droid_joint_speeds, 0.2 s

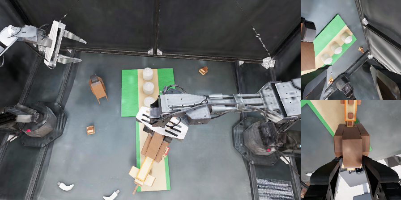R joints 9 14 -17 1 92 121, -73 -39 213, -4 0 -100, -38 -92 1, 34. L joints 73 -40 41 -39 57 -64, 218 275 262, 32 -67 -67, 73 -28 62, 62. Camera -260 -17 867, 44 2 -90, 8 -100 1

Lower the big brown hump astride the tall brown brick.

[0.00, -0.01, 0.10, 0.00, -0.09, 0.00, 1.00, 0.00, 0.00, 0.00, 0.00, 0.00, 0.00, 0.01]
